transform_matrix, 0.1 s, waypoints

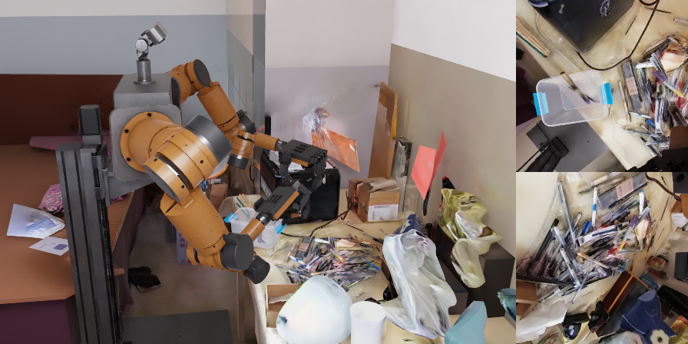R 436 -32 210, 67 17 -72, -74 20 -64, 6, tips -99 -82 140, -88 -101 139, -50 -97 130, -37 -90 43, -19 -109 34. L 459 59 256, -15 -15 -98, 99 3 -15, 35, tips -98 78 145, -94 113 150, -69 129 147, -37 90 42, -18 109 36. Camera 32 -1706 984, 13 93 -34, 99 -14 0
right matrix: -0.038 -0.741 0.671 0.436 -0.965 0.202 0.169 -0.032 -0.261 -0.641 -0.722 0.210; gripper: 0.006; thumb: -0.099 -0.082 0.140; index: -0.088 -0.101 0.139; middle: -0.050 -0.097 0.130; ring: -0.037 -0.090 0.043; little: -0.019 -0.109 0.034
left matrix: -0.051 0.988 -0.147 0.459 0.988 0.028 -0.154 0.059 -0.148 -0.153 -0.977 0.256; gripper: 0.035; thumb: -0.098 0.078 0.145; index: -0.094 0.113 0.150; middle: -0.069 0.129 0.147; ring: -0.037 0.090 0.042; little: -0.018 0.109 0.036

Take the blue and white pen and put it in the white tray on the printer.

right matrix: -0.037 -0.740 0.672 0.436 -0.964 0.203 0.170 -0.032 -0.262 -0.641 -0.721 0.211; gripper: 0.005; index: -0.087 -0.100 0.140; middle: -0.050 -0.096 0.130; ring: -0.038 -0.091 0.042
left matrix: -0.027 0.987 -0.156 0.457 0.991 0.006 -0.135 0.056 -0.132 -0.159 -0.978 0.247; gripper: 0.034; thumb: -0.098 0.079 0.145; index: -0.094 0.113 0.149; ring: -0.037 0.091 0.042; little: -0.019 0.109 0.035
